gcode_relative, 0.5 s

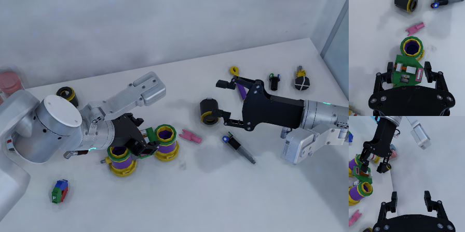R 549 -169 220, 50 86 -8, 47 -20 86, 49. L 569 -21 120, 32 -54 -78, -91 -39 -10, 53. Camera 205 -3 744, 53 -12 -84, -21 -98 0

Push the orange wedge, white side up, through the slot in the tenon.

T1 G91 G1 X0.0 Y0.0 Z0.0 A0.0 B0.0 C0.0 S50.2
T2 G91 G1 X3.6 Y1.2 Z-9.4 A4.8 B8.6 C-11.8 S53.9
